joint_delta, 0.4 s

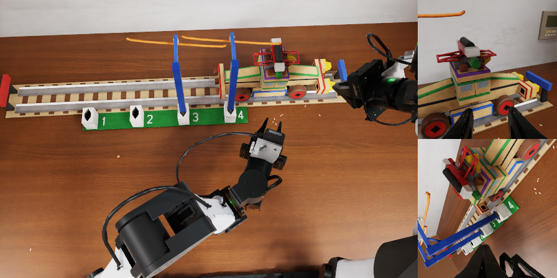R joints -16 91 90 -59 -36 46, 389 -262 270, 55 45 -70, -57 -40 -71, 0. L joints -59 123 53 73 -37 2, 352 -137 164, 93 -38 5, -38 -93 3, 29. Camera 29 22 899, 37 -1 -93, -4 -100 0

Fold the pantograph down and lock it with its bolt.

R492481507497470485500 L507499503498483517499
